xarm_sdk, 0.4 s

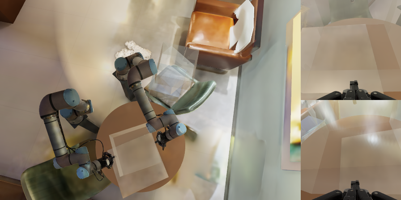R 551 -278 211, 13 60 -79, 87 -44 -20, 1. L 706 35 219, -22 -52 -83, -89 45 -4, 0. Camera 775 -105 1799, -21 21 -95, 71 70 0
right.set_servo_cartesian([550.6, -278.5, 211.4, -166.0, -35.7, 54.8])
right.set_gripper_position(5)
left.set_servo_cartesian([706.1, 34.8, 219.2, -177.2, -34.1, -118.5])
left.set_gripper_position(0)

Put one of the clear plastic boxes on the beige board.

right.set_servo_cartesian([638.1, -344.0, 191.0, -165.4, -37.8, 54.1])
right.set_gripper_position(3)
left.set_servo_cartesian([787.8, -39.6, 195.1, -177.8, -32.0, -118.1])
